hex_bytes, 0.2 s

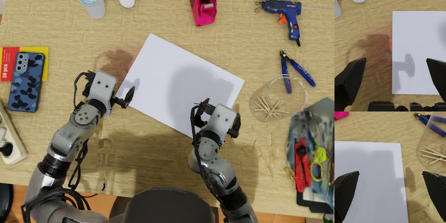R 163 775 130, 40 53 75, 88 0 -47, 81. L -111 775 202, 38 58 73, 89 0 -46, 81. Camera 844, 2 99 16, 100 -2 0

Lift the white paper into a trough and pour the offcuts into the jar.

8028007F980080080000B7FA8008008037FD806017
